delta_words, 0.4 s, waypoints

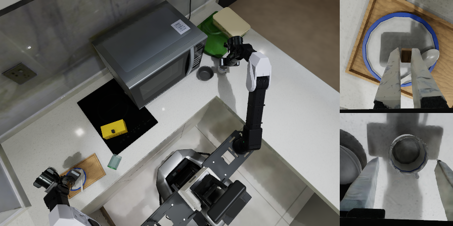R 349 858 635, -2 93 35, 100 1 4, 68. L -492 875 -25, -35 91 23, 54 0 84, 14. Camera 926, 0 94 34, 100 0 0

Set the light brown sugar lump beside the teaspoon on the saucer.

R right 0 open 2 L left 24 down 5 away 17 tipaway 0 close 3
